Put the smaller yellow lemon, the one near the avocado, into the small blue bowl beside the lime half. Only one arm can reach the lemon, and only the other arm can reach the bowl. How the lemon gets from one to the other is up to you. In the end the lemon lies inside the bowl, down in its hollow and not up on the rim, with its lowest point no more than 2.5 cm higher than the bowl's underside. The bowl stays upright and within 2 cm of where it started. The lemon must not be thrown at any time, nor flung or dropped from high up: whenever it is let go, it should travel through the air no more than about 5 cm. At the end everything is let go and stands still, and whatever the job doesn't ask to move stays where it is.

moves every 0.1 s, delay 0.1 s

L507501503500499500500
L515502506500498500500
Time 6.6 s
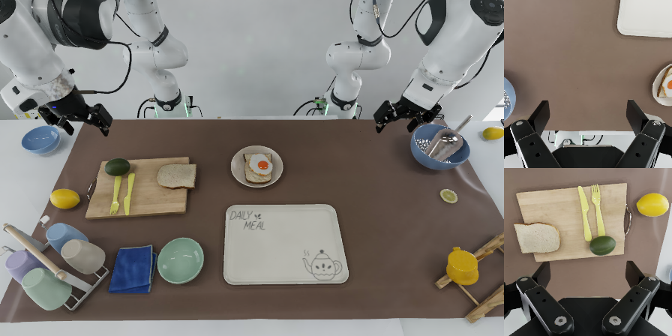C554 R399644384497599513400496501088e409590492 L603646389495599510400496493088e614590500

L531505514500494500500
L544507521500492499500
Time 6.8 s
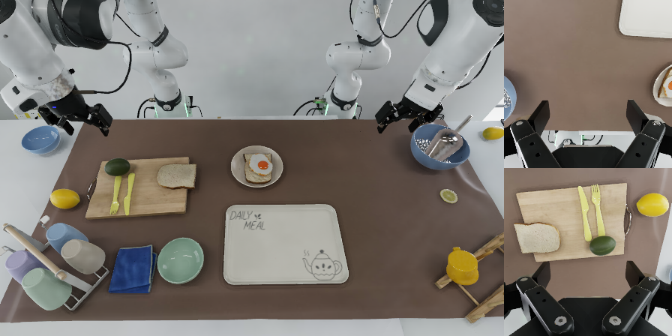C554 R399644384497599513400496501088e409590492 L605647389495599510400496491088e614590500

L559508531499488499500
L569508538498485498500
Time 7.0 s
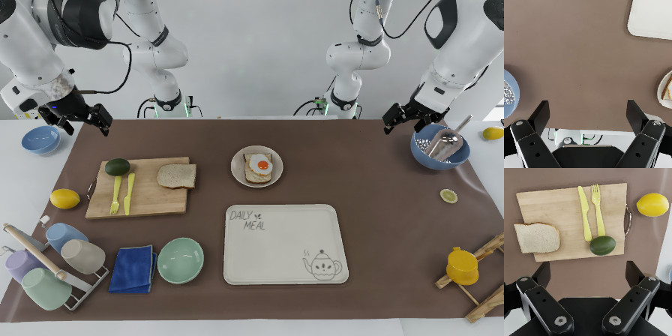C554 R399644384497599513400496501088e409590492 L611648390494599511401496486088e615590501

L579509544497481498500
L584510548497478497500
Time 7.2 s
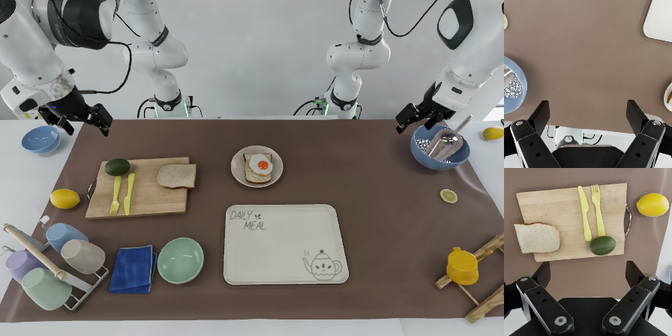C554 R399644384497599513400496501088e409590492 L622650394493599511403496478088e617589505

L586512550497474496500
L586513550497472496500
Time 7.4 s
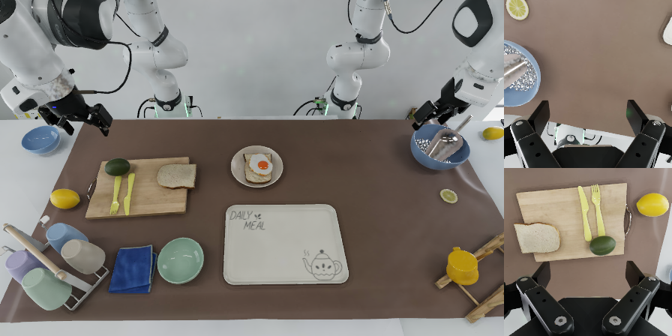C554 R399644384497599513400496501088e409590492 L636651400493599510406496467088e618588510

L584514548498469495500
L582514547498468495500
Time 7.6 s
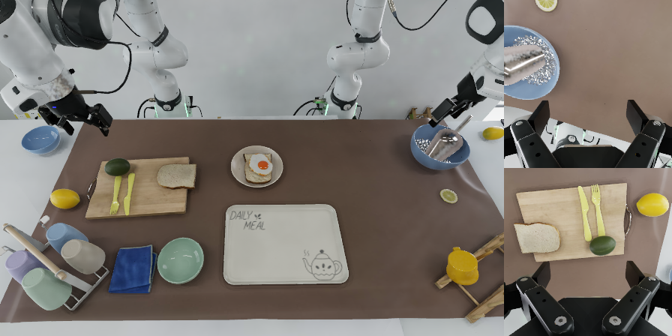C554 R399644384497599513400496501088e409590492 L650653407493599508411497454088e619588515

L582514545498467495500
L581513544498466495500
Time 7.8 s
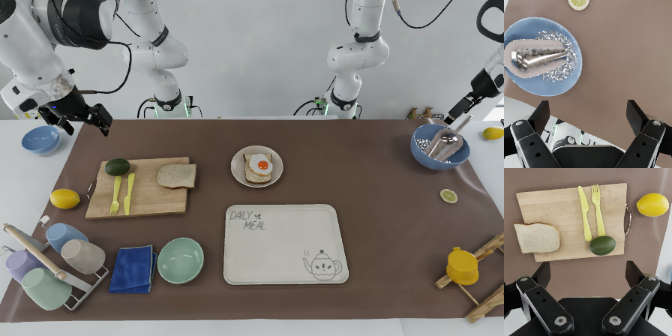C554 R399644384497599513400496501088e409590492 L664656413493599507420499440088e620588517

L582512544498465495500
L582512543499464495500
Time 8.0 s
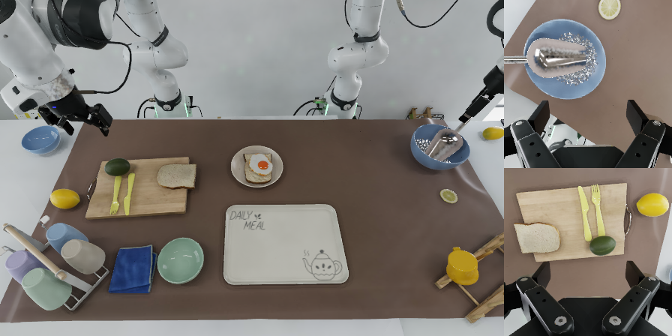C554 R399644384497599513400496501088e409590492 L677658419493600505432499427088e621588519

L582512542499465495500
L584513540500465495500
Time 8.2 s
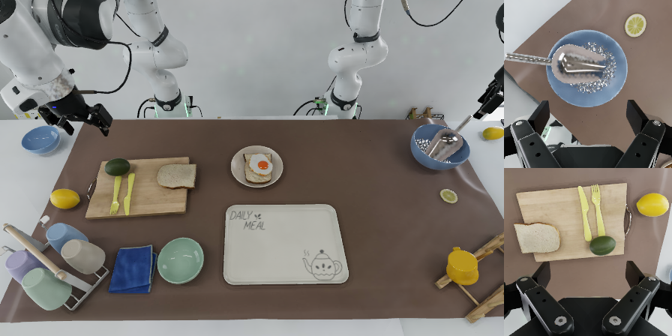C554 R399644384497599513400496501088e409590492 L690659426494600503446499416088e622588519

L586515538501465495500
L589516536501466495500
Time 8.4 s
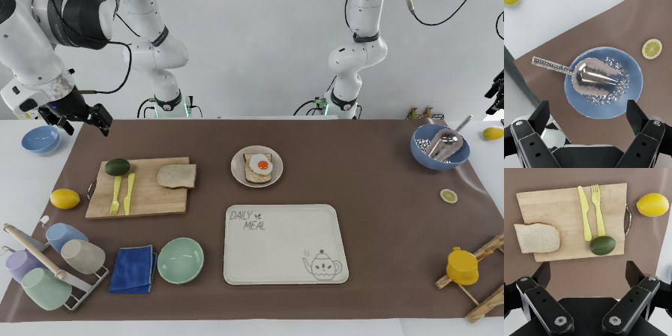C554 R399644384497599513400496501088e409590492 L702661433495600501462499407088e623588519

L591515534502467496500
L593513532502468496500
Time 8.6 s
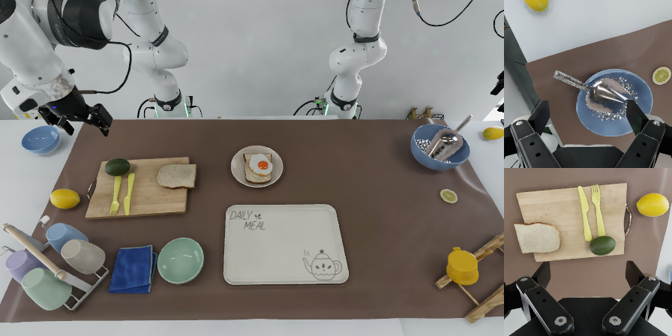C554 R399644384497599513400496501088e409590492 L715664440497600500479499402088e626589517

L592516530501470497500
L592520528500471497500
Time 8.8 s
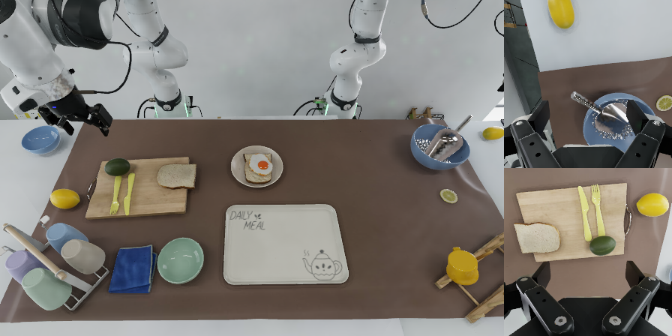C554 R399644384497599513400496501088e409590492 L728666447498600501494500400088e630589513

L584537524500473498500
L577551521501475498500
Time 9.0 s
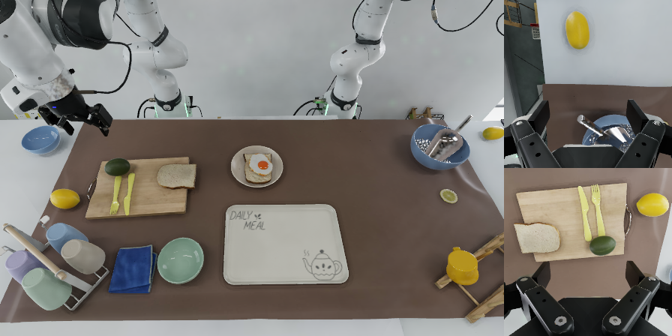C554 R399644384497599513400496501088e409590492 L741670452499600500508500400088e635591508

L557564513501480498500
L541569507501484498500
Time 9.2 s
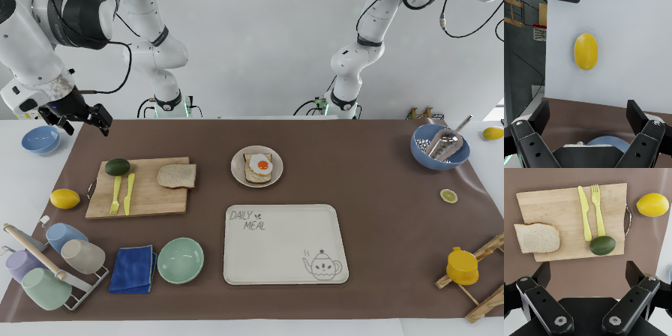C554 R399644384497599513400496501088e409590492 L752678457500600499520500402088e641594502

L524563500501489499500
L512556498500493499500
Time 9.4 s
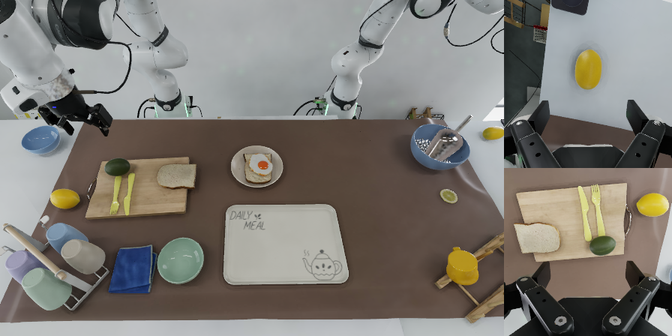C554 R399644384497599513400496501088e409590492 L757689458501600500527500404088e646597497

L505543498500496499500
L502533499499497499500
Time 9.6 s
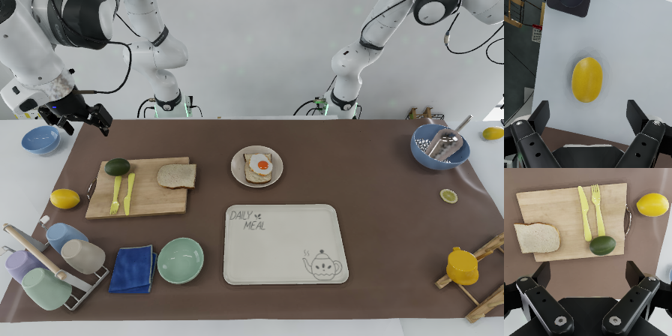C554 R399644384497599513400496501088e409590492 L759698458501600501529501404088e649600494

L500522499
L500514498
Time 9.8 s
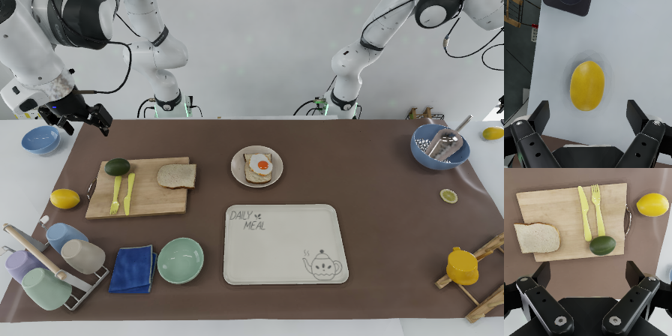C554 R399644384497599513400496501088e409590492 L760703458501600502530502405088e650601492

L500508498
L501504498
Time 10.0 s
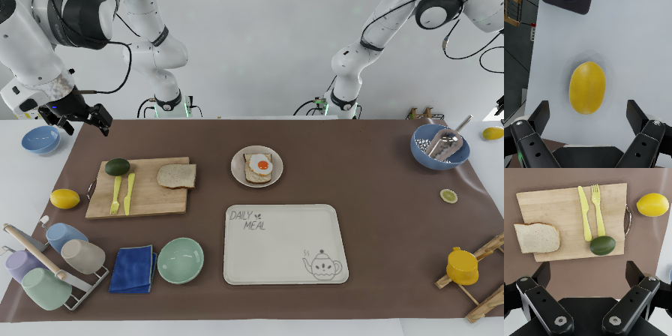C554 R399644384497599513400496501088e409590492 L759705458501600502530502405088e651601492

L501502498
L501501498
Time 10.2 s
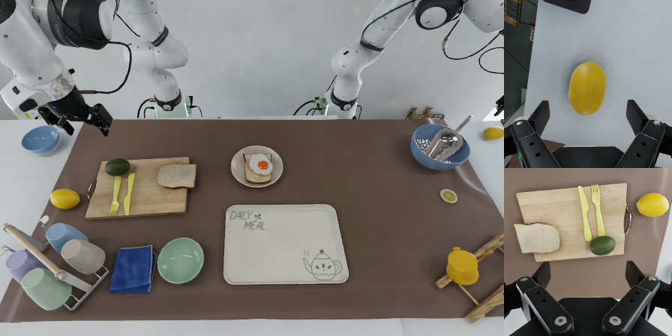C554 R399644384497599513400496501088e409590492 L759706458501600502531501405088e651601492

L501501498
L501501498
L501501499
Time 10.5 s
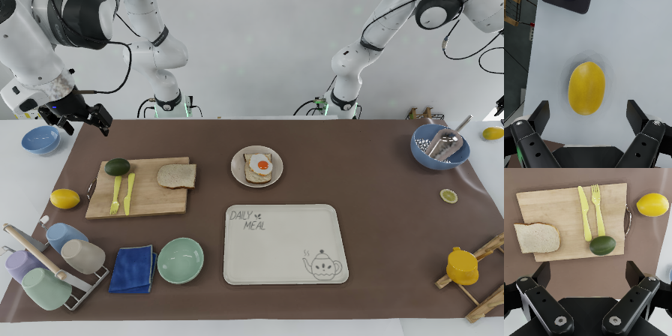C554 R399644384497599513400496501088e409590492 L759706458501600501531501405088e651601492

hold
hold
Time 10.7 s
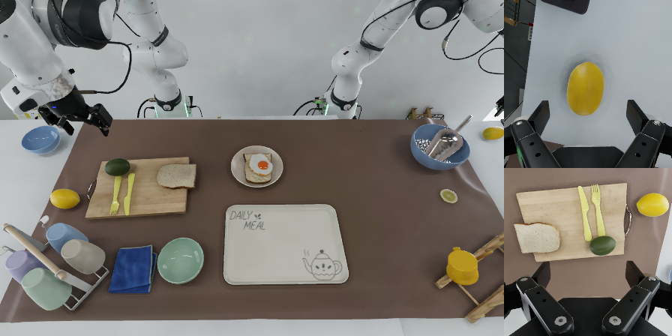C554 R399644384497599513400496501088e409590492 L760706458501600501531500405088e651601492

hold
hold
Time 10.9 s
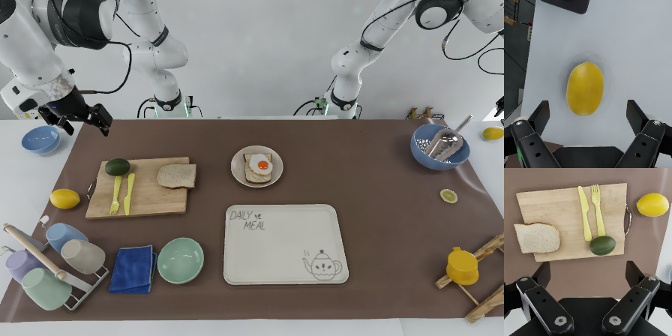C554 R399644384497599513400496501088e409590492 L760706457501600500531500405088e651601492

hold
L500506501
L500511501
L500522502
L501530502
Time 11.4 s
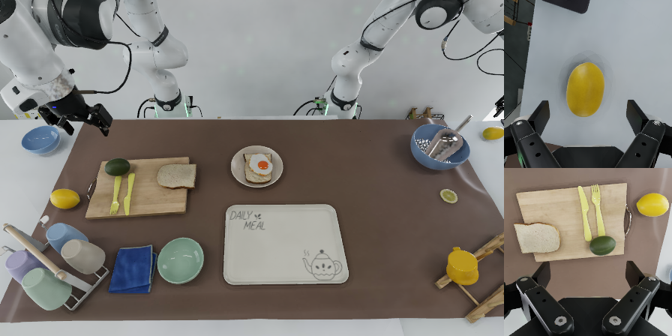C554 R399644384497599513400496501088e409590492 L759707458501600500532500405088e651602492

L501534502
L501534501
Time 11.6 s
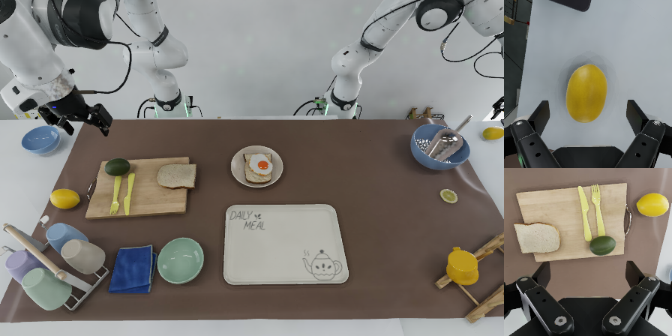C554 R399644384497599513400496501088e409590492 L759711458501600500532500405088e652602491

L502529501
L502523500
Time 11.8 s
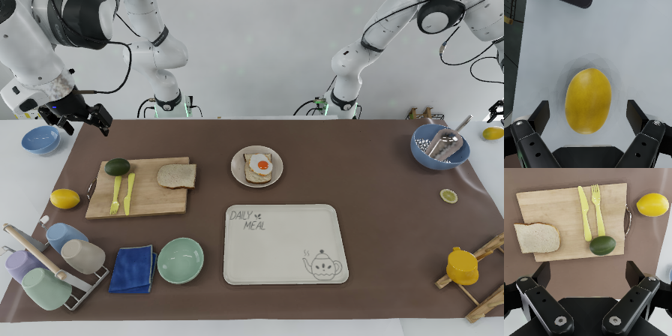C554 R399644384497599513400496501088e409590492 L759717459502600501533500405088e653604489

L502515500
L501509499
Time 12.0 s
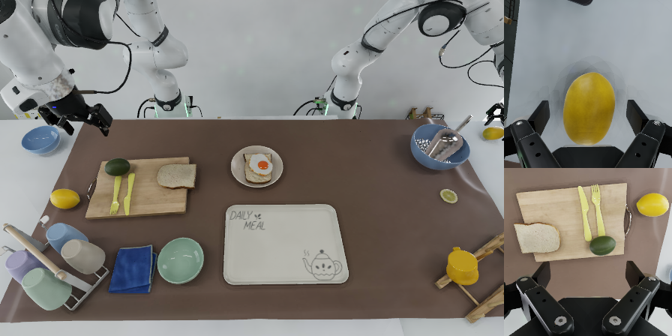C554 R399644384497599513400496501088e409590492 L760720459501600501533500405088e654605488

L501505499
L500502498
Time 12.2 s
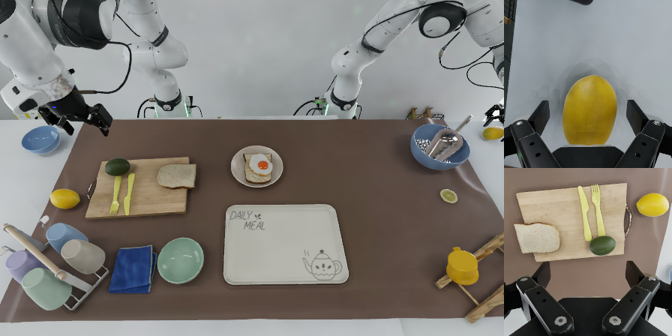C554 R399644384497599513400496501088e409590492 L760721459502600501533500405088e655606488

L500502498
L500502498
L500502498
hold
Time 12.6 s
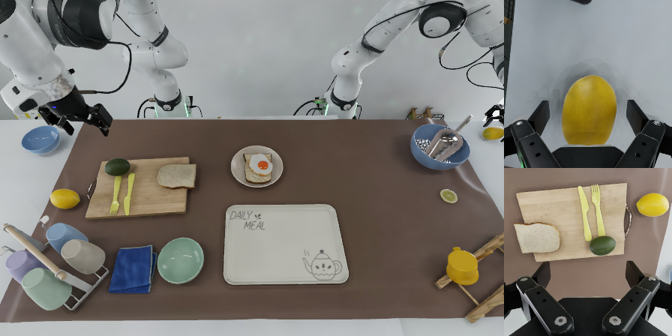C554 R399644384497599513400496501088e409590492 L760722459501600501532500405088e655606488

hold
hold
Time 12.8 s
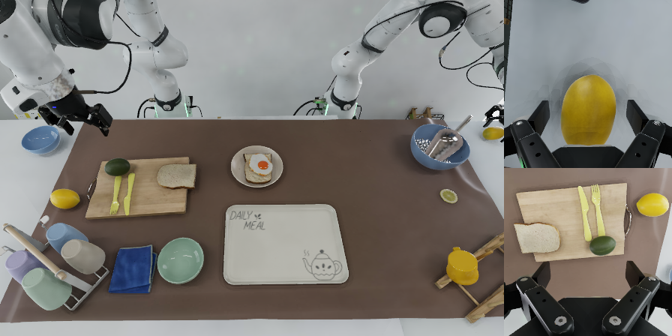C554 R399644384497599513400496501088e409590492 L760722459501600500532500405088e655606488

hold
hold
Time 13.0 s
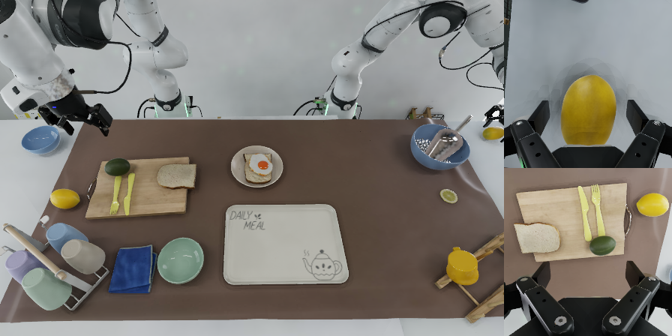C554 R399644384497599513400496501088e409590492 L760722459501600500531500405088e655606488

hold
L501499500500500500460
L501499500500500500460
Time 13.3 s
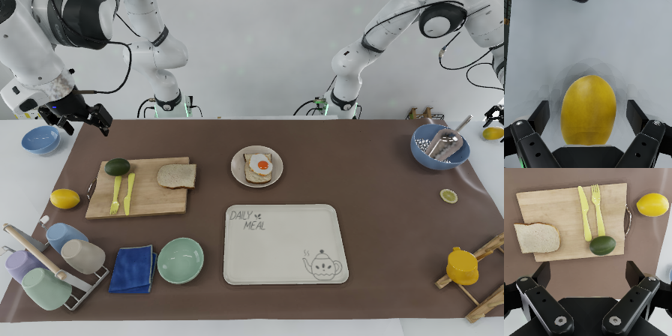C554 R399644384497599513400496501088e409590492 L760722459501600500531500405087e655606488

L501499500500500500460
L501499500500500500460
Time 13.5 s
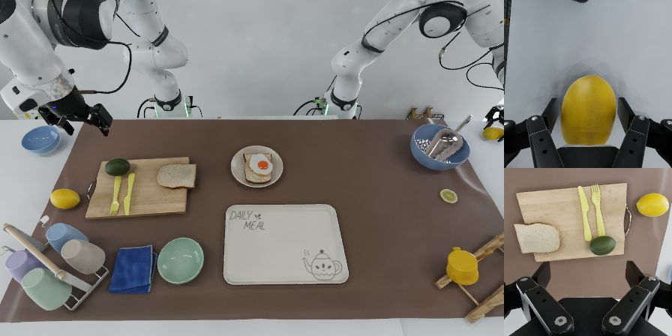C554 R399644384497599513400496501088e409590492 L760722459501600500531500405063e655606488

L501499500500500500460
L500500500500500500460
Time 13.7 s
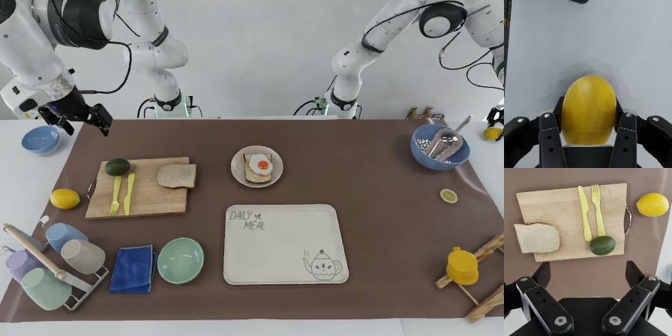C554 R399644384497599513400496501088e409590492 L760722459501600500531500405053e655606488

L500500500501500500460
L500500500501500500460
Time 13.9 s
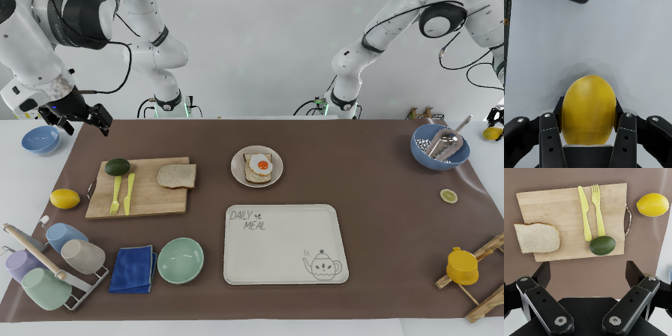C554 R399644384497599513400496501088e409590492 L760722459501600500531500405053e655606488

hold
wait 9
L499492502
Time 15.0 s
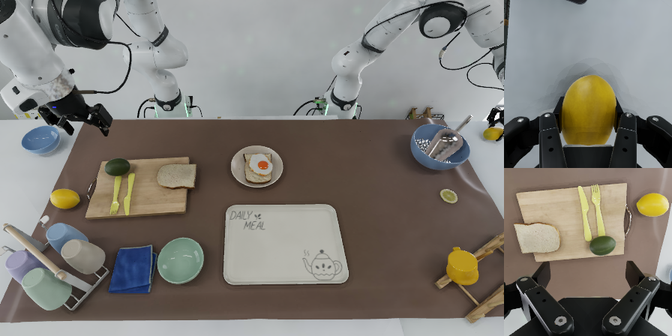C554 R399644384497599513400496501088e409590492 L760722458501600500531500405053e655606488

L499484502
L500466502
L499450502
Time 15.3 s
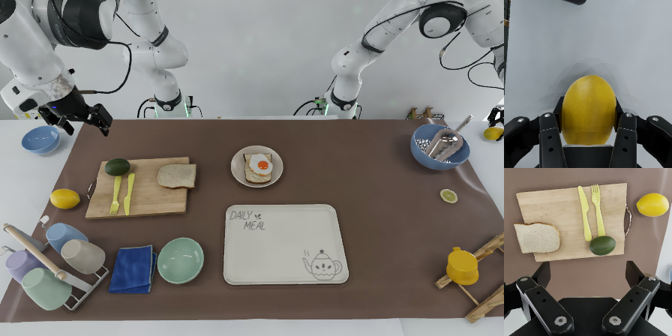C554 R399644384497599513400496501088e409590492 L760721458501600501530501405053e655606488

L497430502
L494416502
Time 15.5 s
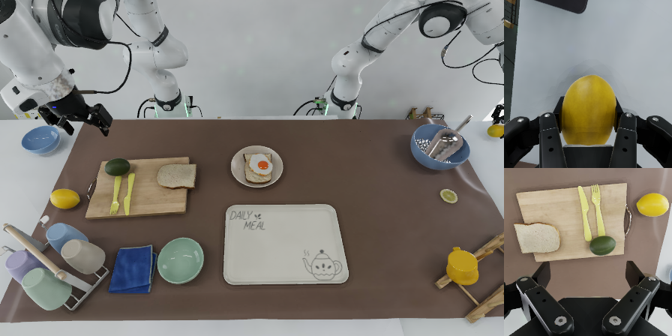C554 R399644384497599513400496501088e409590492 L761715458501600502530502405053e654605488

L489405502498501500490
L484400501498504500490
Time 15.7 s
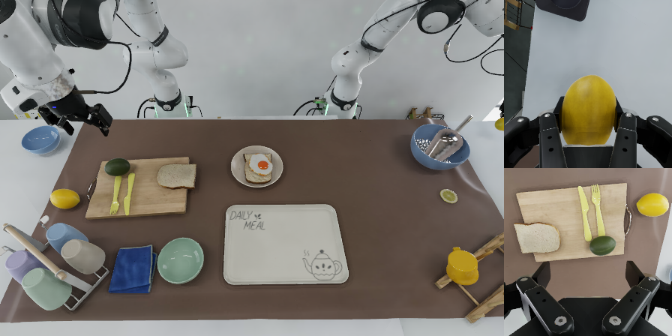C554 R399644384497599513400496501088e409590492 L762704458501600503530502405053e652603491

L466407496498508500490
L449417491498510500490
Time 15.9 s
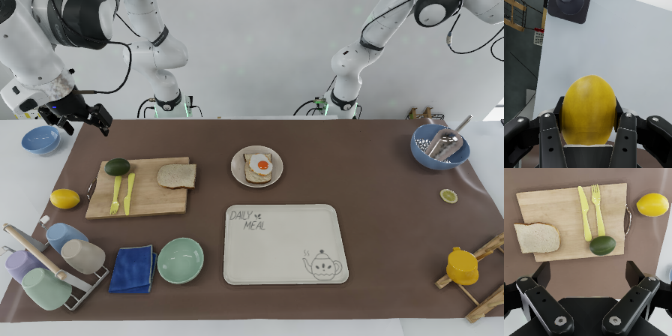C554 R399644384497599513400496501088e409590492 L761690457501600503527502404053e648599494

L427443484498512500490
L411465479497514500490
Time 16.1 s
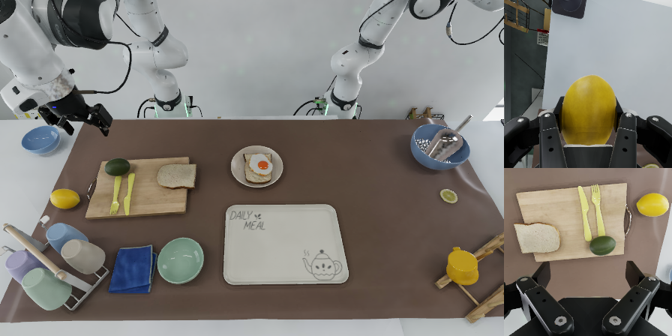C554 R399644384497599513400496501088e409590492 L755677456502600503522503402053e644596499

L399487477497516501490
L392500478497517501490
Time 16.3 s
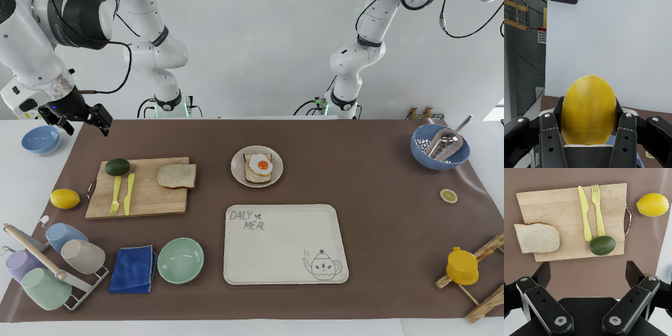C554 R399644384497599513400496501088e409590492 L745672451502600503515503401053e638593504

L391505480496519500490
L393506481496520499490
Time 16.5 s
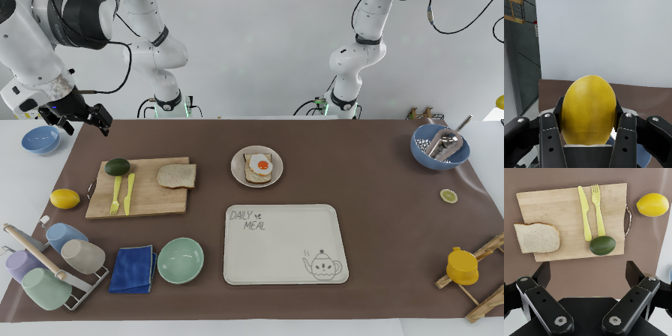C554 R399644384497599513400496501088e409590492 L730672447500600504506504400053e631590510

L394505482495521499490
L396504482495521498490
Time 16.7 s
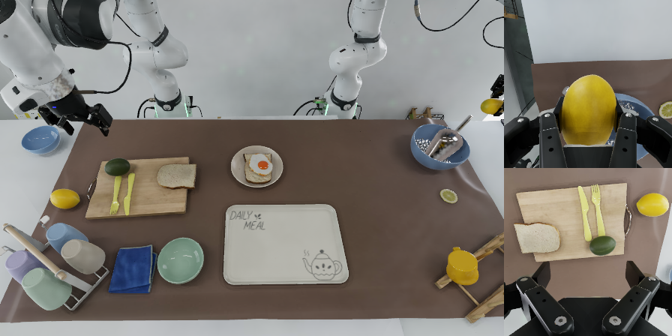C554 R399644384497599513400496501088e409590492 L716674442500600504495504400053e626589517

L397504483495521498490
L399504485496521498490
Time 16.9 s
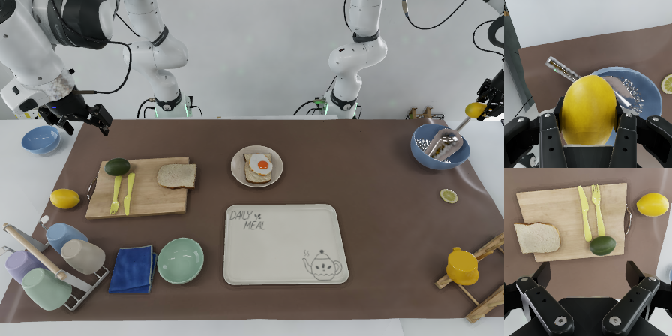C554 R399644384497599513400496501088e409590492 L701675438499600503484503401053e622588523

L400504487496522497490
L401504488496522497490
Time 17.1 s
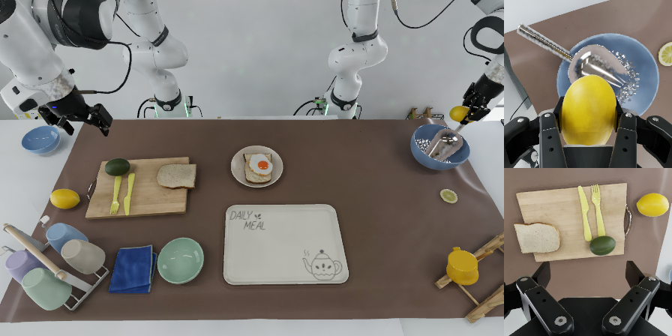C554 R399644384497599513400496501088e409590492 L686676435499600503473503404053e618588528

L401504490495522497490
L401504491495521498490
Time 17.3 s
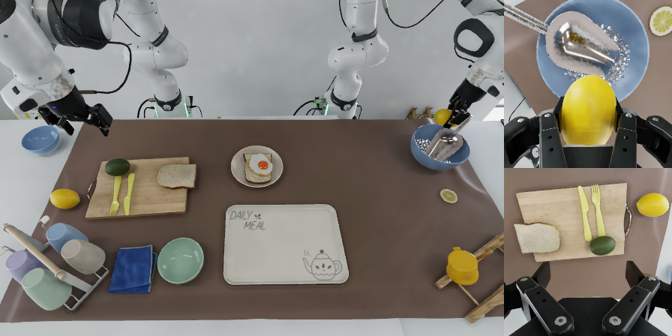C554 R399644384497599513400496501088e409590492 L672677431500600504462503408053e616589533

L400504493495521499490
L400504494495520500490
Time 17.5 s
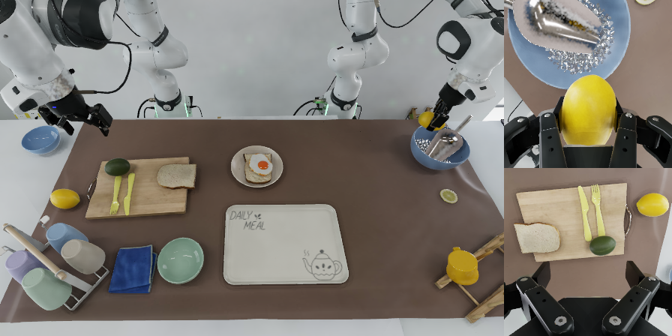C554 R399644384497599513400496501088e409590492 L658678429501600504451504413053e614589536

L400505497495519501490
L401505499495519501490
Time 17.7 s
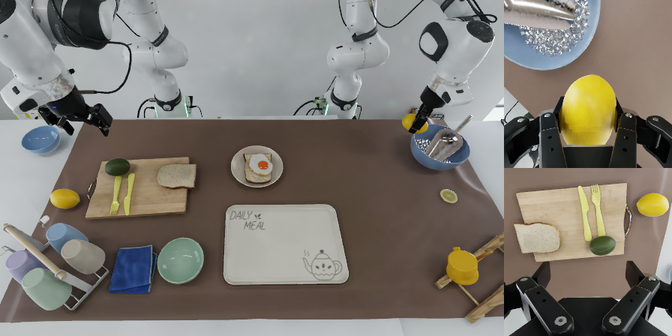C554 R399644384497599513400496501088e409590492 L643679427502600504442504419053e614590539

L401505502495518501490
L402505504495517501490
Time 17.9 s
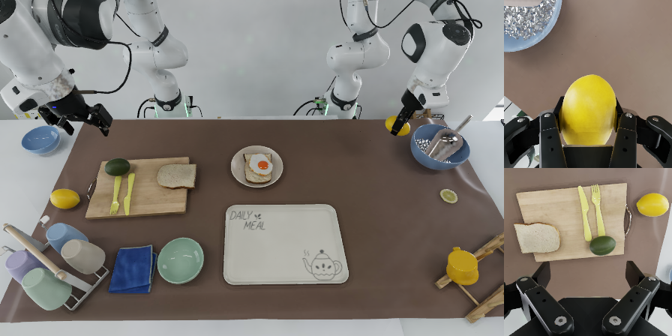C554 R399644384497599513400496501088e409590492 L628681425502600503433504426053e613590540

L403505507495516501490
L404505509496514501490
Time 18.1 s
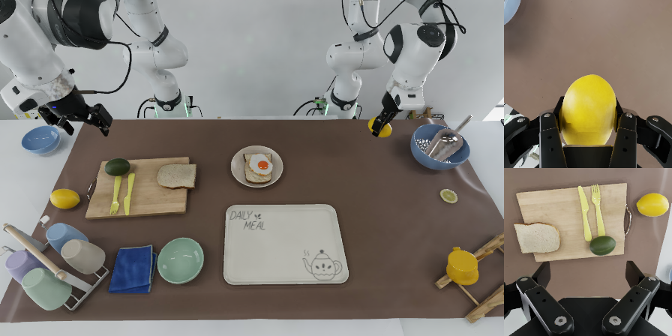C554 R399644384497599513400496501088e409590492 L613682425502600503426503433053e613590540

L406509510496513501490
L408515508496512501490
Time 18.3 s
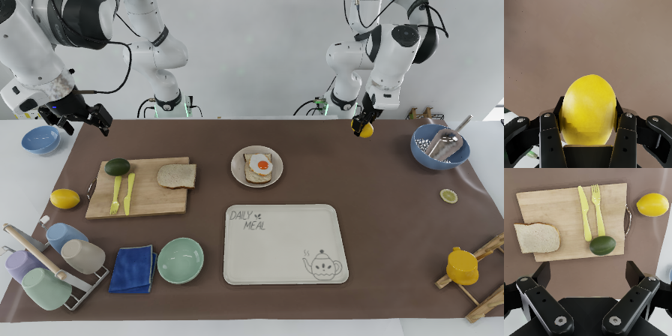C554 R399644384497599513400496501088e409590492 L599682426502600502421503439053e613590541

L417535506497509501490
L425553504499506502490
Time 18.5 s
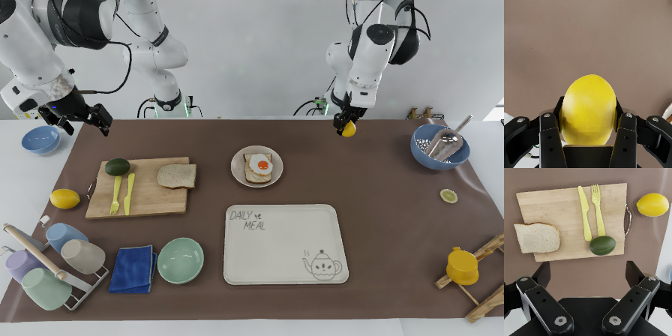C554 R399644384497599513400496501088e409590492 L585684427502600499417502445053e613590540

L447567502500503502490
L464573502
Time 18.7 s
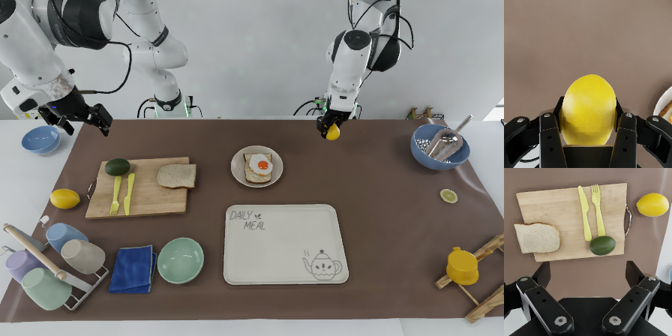C554 R399644384497599513400496501088e409590492 L574691427503600498414501448053e612589536

L482568501
L491560502
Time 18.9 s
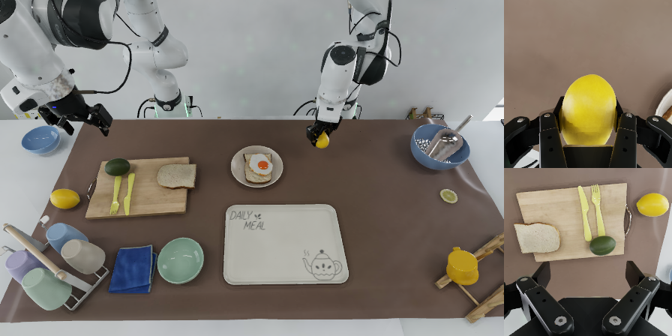C554 R399644384497599513400496501088e409590492 L568702427502600499414501450053e610589529

L496547502
L499537502
